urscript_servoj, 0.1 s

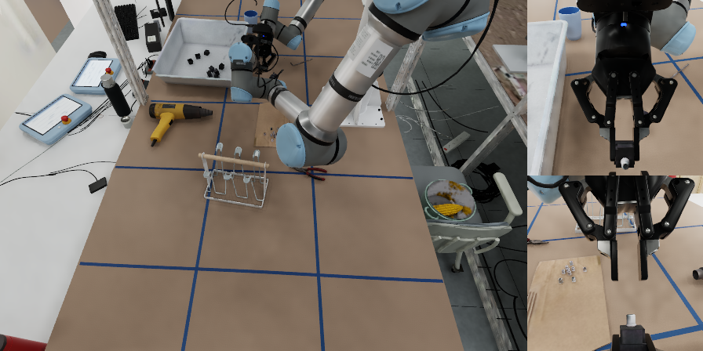R joints 32 -67 82 -6 111 12, 438 -82 129, 17 81 -56, 98 -21 0, 25. L joints -38 -133 -76 -152 -134 9, 449 -26 175, -13 -70 -70, -98 20 -2, 24. Camera 377 1111 1000, 2 -57 -82, -100 -3 0
servoj([0.5650, -1.1641, 1.4324, -0.0998, 1.9418, 0.2121]) # right
rq_move(184) # right
servoj([-0.6598, -2.3296, -1.3260, -2.6532, -2.3378, 0.1513]) # left
rq_move(187) # left

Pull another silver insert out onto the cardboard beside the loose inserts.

rq_move(254) # right
servoj([-0.6230, -2.3653, -1.2516, -2.7066, -2.2919, 0.1385]) # left
